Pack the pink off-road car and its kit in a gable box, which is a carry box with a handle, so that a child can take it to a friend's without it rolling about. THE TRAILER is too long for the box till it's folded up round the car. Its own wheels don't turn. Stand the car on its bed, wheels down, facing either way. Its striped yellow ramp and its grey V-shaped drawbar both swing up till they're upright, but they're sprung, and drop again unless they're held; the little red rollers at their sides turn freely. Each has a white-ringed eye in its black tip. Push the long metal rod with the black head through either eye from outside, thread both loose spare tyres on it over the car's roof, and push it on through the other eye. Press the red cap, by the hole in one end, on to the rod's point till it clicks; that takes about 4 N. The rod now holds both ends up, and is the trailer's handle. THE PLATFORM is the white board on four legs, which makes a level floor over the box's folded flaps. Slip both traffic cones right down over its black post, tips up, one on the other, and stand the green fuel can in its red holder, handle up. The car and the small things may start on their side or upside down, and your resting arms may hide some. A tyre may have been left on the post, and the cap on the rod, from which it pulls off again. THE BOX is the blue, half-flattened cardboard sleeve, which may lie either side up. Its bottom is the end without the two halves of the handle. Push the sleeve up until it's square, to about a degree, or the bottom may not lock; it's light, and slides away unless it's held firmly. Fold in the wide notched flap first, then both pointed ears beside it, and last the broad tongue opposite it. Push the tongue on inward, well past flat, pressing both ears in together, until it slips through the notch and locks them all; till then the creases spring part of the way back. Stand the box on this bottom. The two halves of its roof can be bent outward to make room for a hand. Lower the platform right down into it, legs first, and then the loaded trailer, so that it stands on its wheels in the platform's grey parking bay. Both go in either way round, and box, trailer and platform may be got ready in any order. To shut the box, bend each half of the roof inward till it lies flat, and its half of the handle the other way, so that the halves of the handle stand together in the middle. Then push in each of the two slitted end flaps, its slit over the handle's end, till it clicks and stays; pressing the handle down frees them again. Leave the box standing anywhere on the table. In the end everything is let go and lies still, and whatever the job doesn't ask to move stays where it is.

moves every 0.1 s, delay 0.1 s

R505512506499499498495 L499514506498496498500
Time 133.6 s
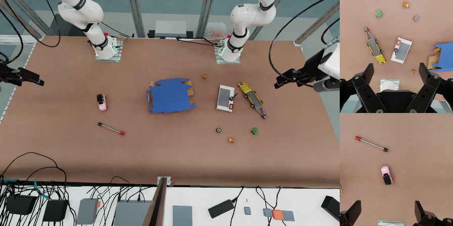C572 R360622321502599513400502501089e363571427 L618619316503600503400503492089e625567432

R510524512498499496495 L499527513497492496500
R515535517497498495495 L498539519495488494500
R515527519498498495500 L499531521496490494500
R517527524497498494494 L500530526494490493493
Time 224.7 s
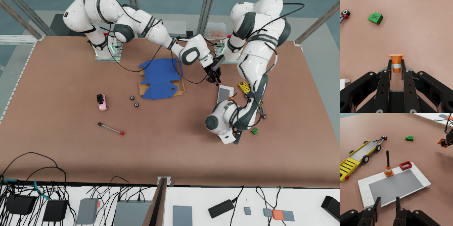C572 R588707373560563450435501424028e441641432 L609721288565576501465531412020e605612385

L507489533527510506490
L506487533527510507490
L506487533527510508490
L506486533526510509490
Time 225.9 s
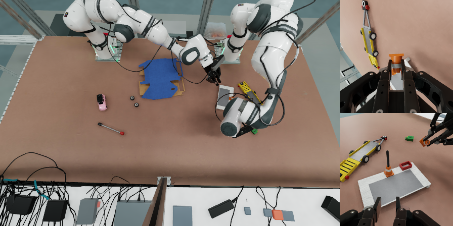C572 R588707373560563450435501424028e441641432 L614710317552573543432567469020e614606386

L505485531523508516490
L505485532522508517490
L506485531522508518490
L506485531521507519490
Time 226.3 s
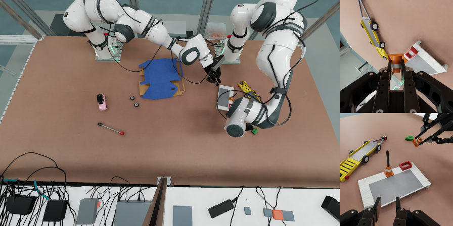C572 R588707373560563450435501424028e441641432 L615706327546569556421561490020e617604386

L506484531521507520490
L506484531521506521490
L506484531520506521490
L506484531519505522490
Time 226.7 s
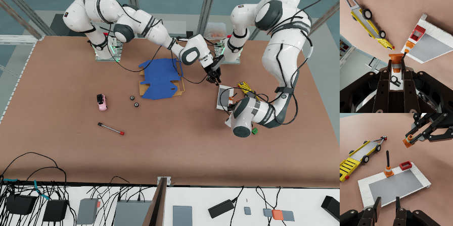C572 R588707373560563450435501424028e441641432 L616702336538563567411545508020e621603387

L505484530518505521490
L504487522513504517490
L504488518512503516490
L503489516511503516490
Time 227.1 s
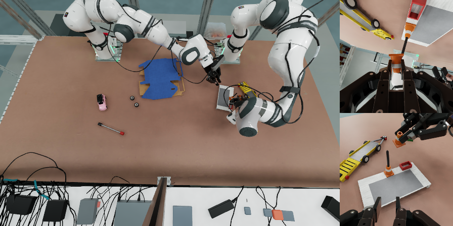C572 R588707373560563450435501424028e441641432 L617699344531557576405527518020e625602387

L503490515511503516490
L503493514509502514490
L503496512507501511490
L503498510506500509490
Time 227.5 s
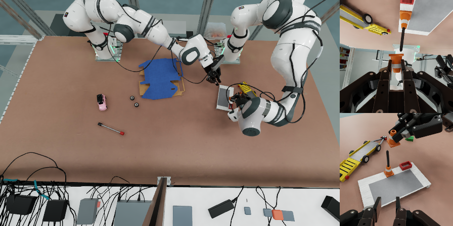C572 R588707373560563450435501424028e441641432 L618697349526553581404513523020e628601387

L502498510505500509490
L502498509505501509490
L502498508504501508490
L502497505503500506490
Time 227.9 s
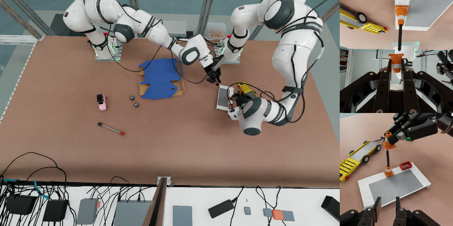C572 R588707373560563450435501424028e441641432 L618698352524550583403506524020e629601387

L502496502502500505490
L502496500501500504490
L501495499500500503490
L501495499500500503490
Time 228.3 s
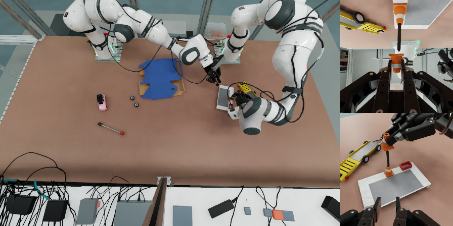C572 R588707373560563450435501424028e441641432 L618698353523550584403503525020e630601387

L501496499500500503490
L502496499
L502497500
L502499500
